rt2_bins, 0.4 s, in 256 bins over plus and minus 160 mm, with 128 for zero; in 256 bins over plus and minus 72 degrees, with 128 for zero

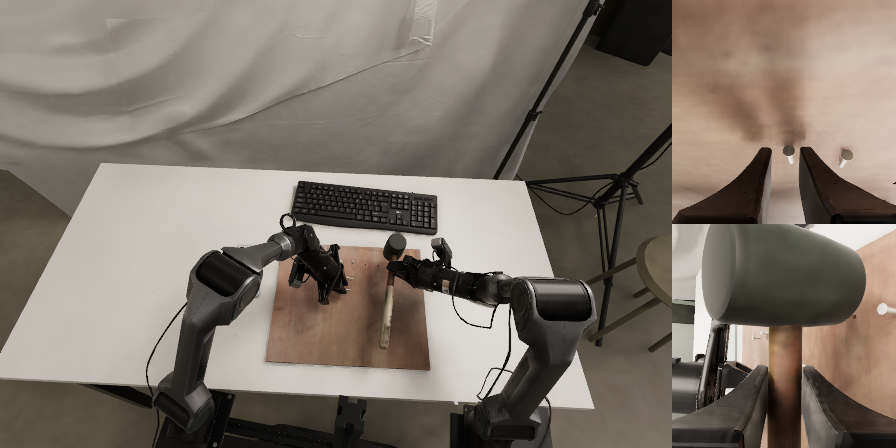R 342 -121 98, 43 77 -46, -2 -51 -86, 19. L 316 10 31, -10 -46 -88, 99 -13 -4, 16. Camera -104 15 946, 56 2 -83, 5 -100 1

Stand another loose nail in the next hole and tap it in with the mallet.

0 128 128 128 128 128 128 255 127 128 127 128 128 128 214
